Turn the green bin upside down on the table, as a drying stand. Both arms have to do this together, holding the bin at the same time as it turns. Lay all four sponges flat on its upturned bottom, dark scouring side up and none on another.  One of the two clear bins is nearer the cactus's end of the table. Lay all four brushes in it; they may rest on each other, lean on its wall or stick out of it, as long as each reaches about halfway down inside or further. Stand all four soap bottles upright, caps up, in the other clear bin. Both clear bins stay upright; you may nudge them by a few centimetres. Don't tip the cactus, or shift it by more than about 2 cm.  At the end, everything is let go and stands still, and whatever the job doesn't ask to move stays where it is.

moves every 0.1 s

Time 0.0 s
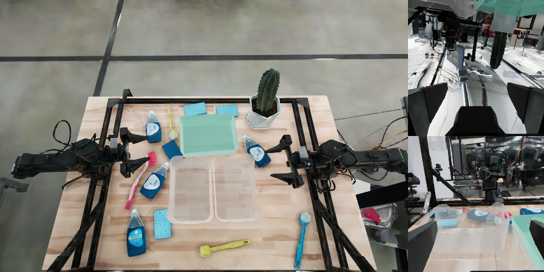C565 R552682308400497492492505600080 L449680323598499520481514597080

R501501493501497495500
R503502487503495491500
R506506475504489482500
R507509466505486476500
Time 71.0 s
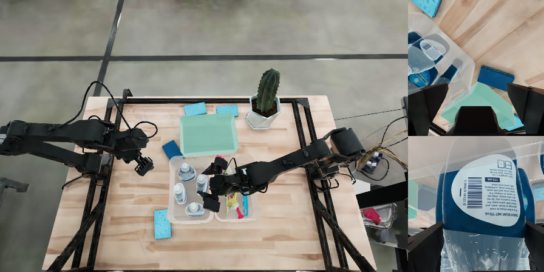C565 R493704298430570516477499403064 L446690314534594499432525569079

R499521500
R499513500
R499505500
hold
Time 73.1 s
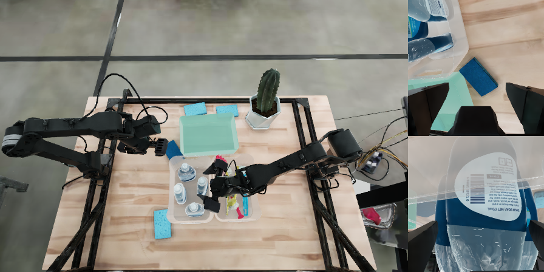C565 R494707298429569516477499403079 L453697325528596498405528509074

R522477500487508500500 L517519530484448504469
R533473502476516500500 L517520529484448504474
R541476505467524501500 L516527525484449505464
R544481507464528500500 L515533522484450507477
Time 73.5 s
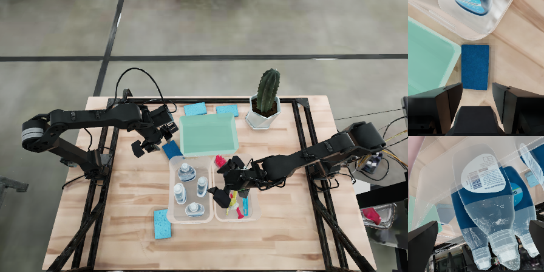C565 R508696299432572511453469417079 L458707336523597496423516439033

R545488511464530500500 L512536515486456508486
R546491513465531499500 L510536510487463507500
R547496514466532499500 L506529504492478505500
R548498514467533499500 L503522501495489503500
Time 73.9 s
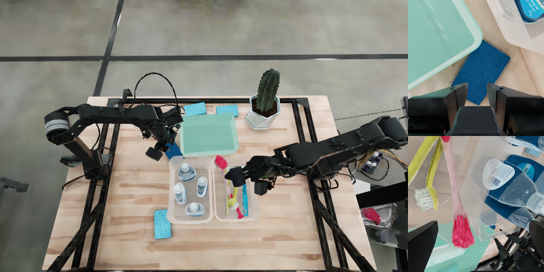C565 R526693304436576506426440468079 L462719339517598491456500410025

R548500515468533499500 L502511500499496501500
R548500516468532500500 L500504500
R548500516468532500500
R547500515468532500500
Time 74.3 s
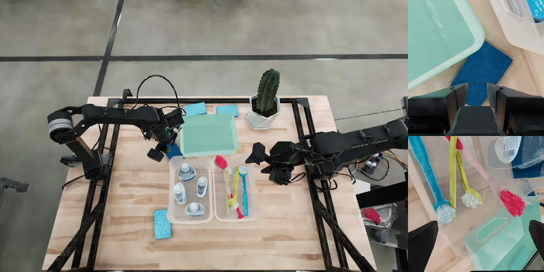C565 R546692310437578503426440531079 L462721339517598491458499409025

R541500512473528500500
R534500510477524500500
R523500507484516500500
R516501505489511500500
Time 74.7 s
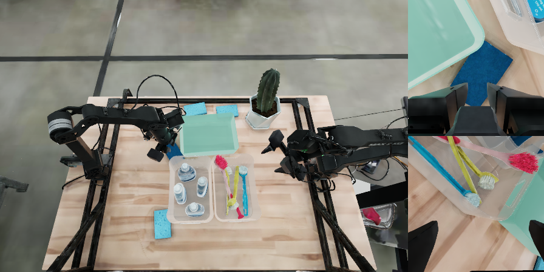C565 R558692314438578500442454567079 L462721339517598491458499409025

R507500501495505500500
R502500500
hold
hold
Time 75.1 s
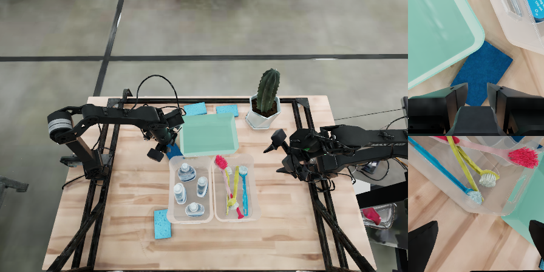C565 R559692314437578500444456570079 L462721339517598491458499409025

hold
L501506499
L501511499
L502516499
L502518500
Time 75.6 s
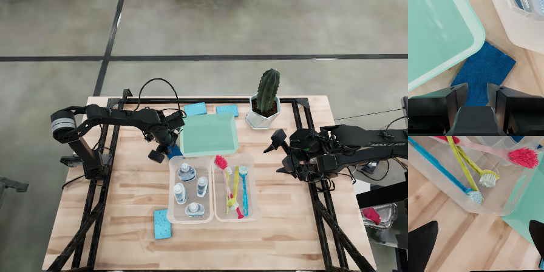C565 R559692314437578500444456570079 L462726339517598491457499410025

L496513496
L491507492
L482503485499501501500
L476502480
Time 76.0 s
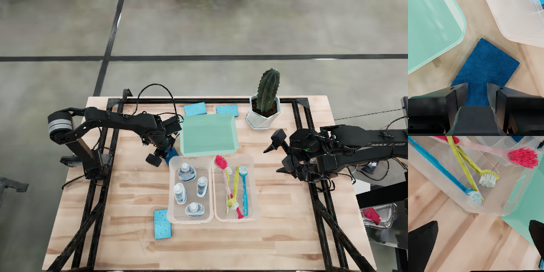C565 R559692314437578500444456570079 L458728335517598491457499410025

L473501477
L471502476
L472502476
L472502476
